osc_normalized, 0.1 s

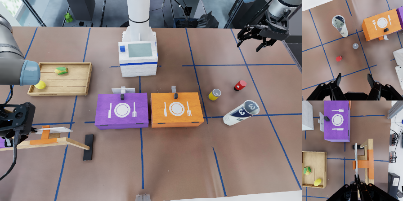R 700 -407 262, -6 -1 -100, 100 4 -6, 4. L 368 515 316, 0 0 -100, -36 -93 0, 87. Camera 850 -8 793, -43 7 -90, 7 100 5

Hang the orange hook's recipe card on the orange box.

[-0.007, 0.000, 0.009, -0.004, 0.039, 0.000, 0.99, 0.000, 0.000, 0.000, 0.000, 0.000, 0.000, -1.00]
